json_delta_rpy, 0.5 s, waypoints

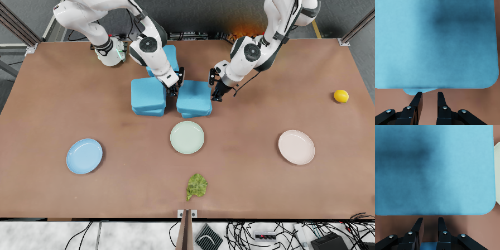R 342 -62 133, 3 21 -98, 99 -11 1, 24. L 370 160 130, -3 -27 -96, -99 12 0, 24. Camera 823 19 936, -33 -1 -94, 0 100 -1

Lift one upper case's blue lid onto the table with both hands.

{"right": {"position": {"x": -0.7, "y": -0.2, "z": -0.9}, "rotation": {"roll": -0.3, "pitch": 0.1, "yaw": -0.8}}, "left": {"position": {"x": -1.4, "y": -2.2, "z": 0.3}, "rotation": {"roll": -0.1, "pitch": 0.1, "yaw": 0.6}, "grip": 0.26}}
